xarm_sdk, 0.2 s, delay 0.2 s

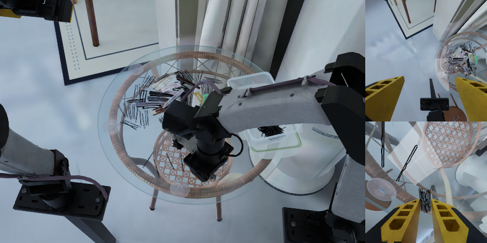R 109 -21 12, 0 0 -100, 80 -59 0, 18. L 273 349 311, 46 -2 -89, -3 -100 1, 94. Camera -199 1 695, 54 7 -84, 12 -99 0
right.set_servo_cartesian([109.3, -20.7, 12.2, -180.0, 0.3, 53.6])
right.set_gripper_position(160)
left.set_servo_cartesian([272.7, 348.9, 310.5, 179.3, -27.5, -1.4])
left.set_gripper_position(850)

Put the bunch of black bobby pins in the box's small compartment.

right.set_servo_cartesian([111.5, -22.1, 27.9, -180.6, 0.8, 53.1])
right.set_gripper_position(126)
left.set_servo_cartesian([272.6, 348.8, 310.6, 179.3, -27.6, -1.4])
